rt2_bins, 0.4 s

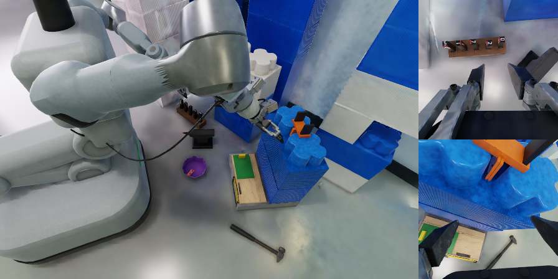R 564 -264 404, 56 -33 -76, 4 -90 43, 100. L 341 247 275, 34 14 -93, 38 -93 0, 33. Camera 160 -642 1022, 21 58 -79, 94 -35 0

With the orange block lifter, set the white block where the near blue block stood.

0 151 128 163 167 101 97 0 128 128 128 128 128 128 171
